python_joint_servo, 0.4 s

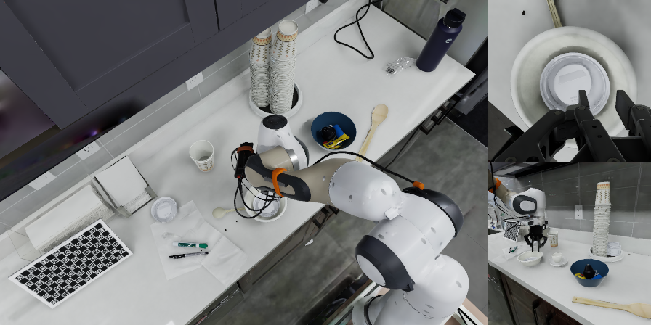R joints 7 12 -10 -121 13 127 128, 545 15 87, -10 18 -98, 66 -72 -20, 33. Camera 202 323 1241, 36 -25 -90, -63 -77 -5
arm.servo_j([0.126, 0.204, -0.170, -2.109, 0.225, 2.210, 2.228])
arm.gripper.move(0.033)

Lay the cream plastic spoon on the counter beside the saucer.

arm.servo_j([0.218, 0.207, -0.125, -2.079, 0.099, 2.245, 2.291])
arm.gripper.move(0.032)
